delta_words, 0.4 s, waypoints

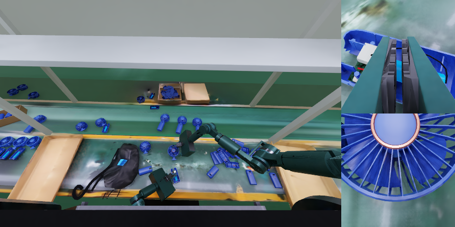R 53 824 338, -44 90 -3, -6 0 100, 76. L 25 857 177, 65 61 45, 57 0 -82, 4. Base. Camera 893, 0 77 64, 100 0 0

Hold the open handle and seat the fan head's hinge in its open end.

R left 6 down 2 near 36 ccw 11 close 5 L right 0 tipleft 1 close 1 B499500500
